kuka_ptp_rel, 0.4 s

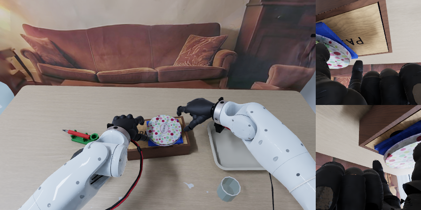R joints -64 -57 59 -79 -50 -26 20, 536 -129 114, -17 62 -76, -97 -26 0, 60, tips -11 -112 197, -6 -187 201, -6 -136 119, 4 -134 105, 26 -135 103. L joints 76 -65 -48 -104 67 35 -31, 488 51 114, 18 -62 -77, 96 27 1, 58, tips -1 118 198, 8 191 197, -1 143 106, 14 142 90, 39 133 86. Camera 89 -14 686, 69 0 -73, -1 -100 -1

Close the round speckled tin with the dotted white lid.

R: PTP_REL {A1 -0.41, A2 -0.70, A3 -0.49, A4 0.47, A5 -1.01, A6 0.39, A7 -0.92}
R: GRIP(59.3)
L: PTP_REL {A1 -0.20, A2 -1.41, A3 0.63, A4 1.94, A5 0.36, A6 -0.01, A7 1.10}
L: GRIP(59.9)
